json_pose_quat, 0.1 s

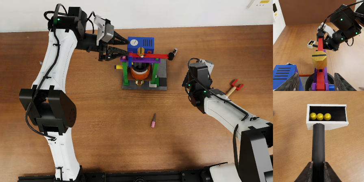R 409 -250 94, 67 -30 -67, -41 -91 0, 14. L 440 53 274, -4 -97 -22, -100 5 -3, 45. Camera 70 30 787, 37 -2 -93, -3 -100 1
{"right": {"position": [0.409, -0.250, 0.094], "rotation": [0.085, 0.894, -0.194, 0.395], "gripper": 0.014}, "left": {"position": [0.440, 0.053, 0.274], "rotation": [0.444, 0.532, -0.572, 0.439], "gripper": 0.045}}

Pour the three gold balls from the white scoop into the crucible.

{"right": {"position": [0.383, -0.214, 0.118], "rotation": [0.053, 0.895, -0.126, 0.424], "gripper": 0.000}, "left": {"position": [0.440, 0.053, 0.275], "rotation": [0.444, 0.531, -0.572, 0.440]}}
